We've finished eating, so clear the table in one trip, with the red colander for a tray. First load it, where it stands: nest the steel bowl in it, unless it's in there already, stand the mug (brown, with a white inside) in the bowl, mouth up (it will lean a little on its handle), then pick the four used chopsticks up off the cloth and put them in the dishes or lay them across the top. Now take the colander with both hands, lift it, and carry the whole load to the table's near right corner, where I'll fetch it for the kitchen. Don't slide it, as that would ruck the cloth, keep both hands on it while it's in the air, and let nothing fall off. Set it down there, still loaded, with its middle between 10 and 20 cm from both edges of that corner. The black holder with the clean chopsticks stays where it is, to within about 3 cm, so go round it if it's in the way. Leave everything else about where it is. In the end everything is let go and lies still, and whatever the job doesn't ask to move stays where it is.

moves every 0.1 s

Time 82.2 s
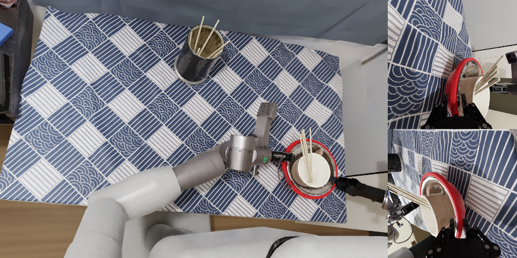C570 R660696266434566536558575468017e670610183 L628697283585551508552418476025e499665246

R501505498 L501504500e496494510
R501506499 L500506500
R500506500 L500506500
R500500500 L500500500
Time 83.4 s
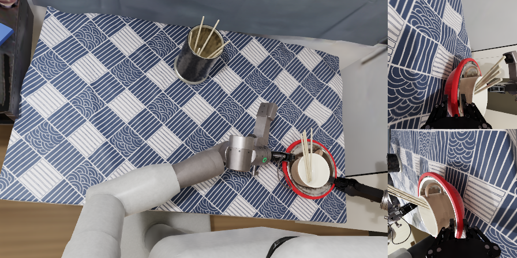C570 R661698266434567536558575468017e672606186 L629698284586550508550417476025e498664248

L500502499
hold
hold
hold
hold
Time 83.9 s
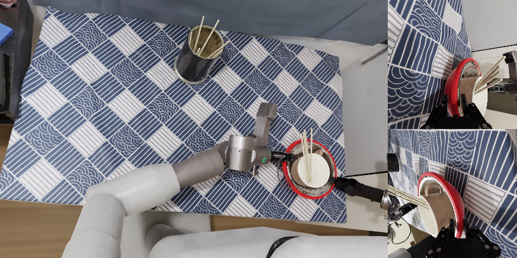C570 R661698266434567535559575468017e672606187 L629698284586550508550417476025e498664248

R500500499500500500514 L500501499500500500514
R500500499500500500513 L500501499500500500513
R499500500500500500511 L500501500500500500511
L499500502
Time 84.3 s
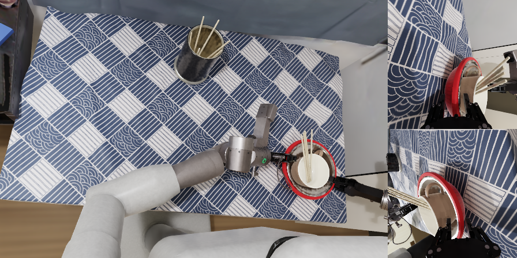C570 R661698266434567535559574468029e672606187 L629698283586550507550417476037e498664248

L499499502
L500499502
hold
R505496498 L495496503
R508492496 L491493505
R514487492 L484489509
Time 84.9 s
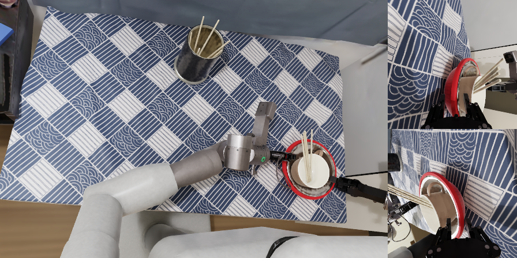C570 R663696265434566535559575469029e672604187 L627696284586550507550417476037e496664249

R518484490e502476506 L480487510
R520483490e503472509 L478485512e480493511
R518487487 L479486511e480492512
R511493492 L487493508
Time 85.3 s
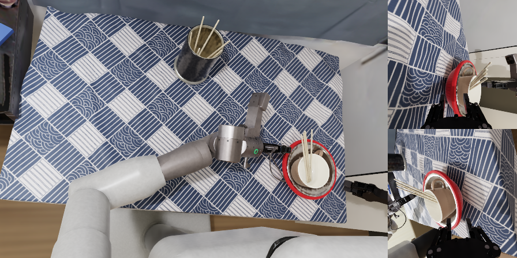C570 R669689261434566535559575469029e672597188 L619691288586550508550417476037e489662252

R504498497 L495498503
hold
hold
hold
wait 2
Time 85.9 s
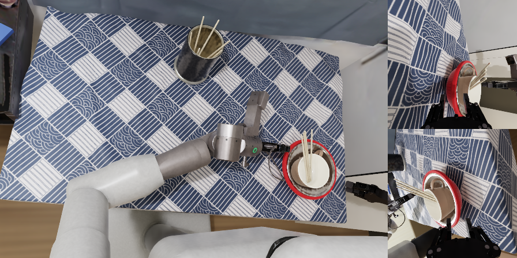C570 R670689261434567535559574468029e672597188 L619690288586550508550417476037e488662252

hold
hold
hold
hold
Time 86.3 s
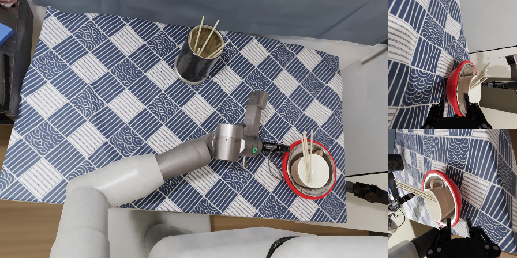C570 R670689261434567535559574468029e672597188 L619691288586550508550417476037e488662252

hold
hold
hold
hold
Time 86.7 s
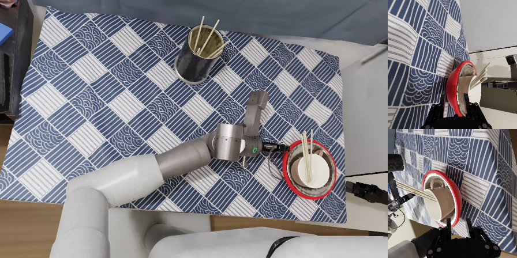C570 R670689261434567535559574468029e672597188 L619691288586550508550417476037e488662252

hold
hold
hold
hold
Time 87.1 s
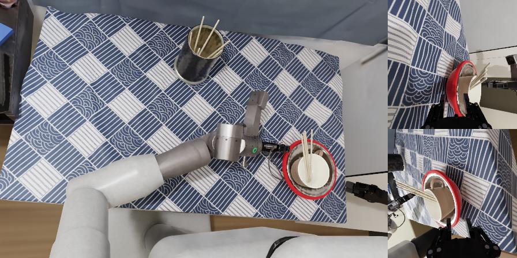C570 R670689261434567535559574468029e672597188 L619691288586550508550417476037e488662252

done
